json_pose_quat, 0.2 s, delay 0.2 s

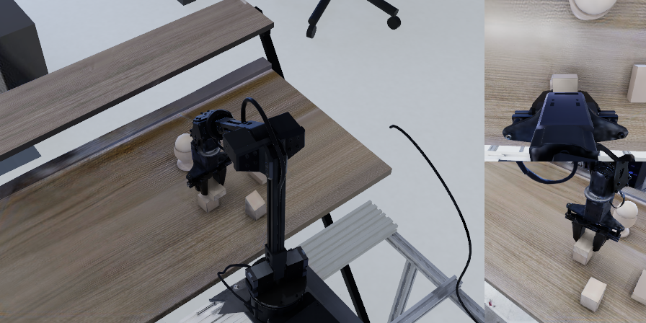R 256 -50 61, -1 0 -100, 4 -100 0, 29. Camera -451 414 1032, 54 -41 -73, -61 -79 0
{"arm": {"position": [0.256, -0.050, 0.061], "rotation": [0.001, -1.000, -0.020, 0.004], "gripper": 0.029}}

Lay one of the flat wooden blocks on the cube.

{"arm": {"position": [0.256, -0.044, 0.050], "rotation": [0.005, -1.000, -0.020, 0.004], "gripper": 0.022}}
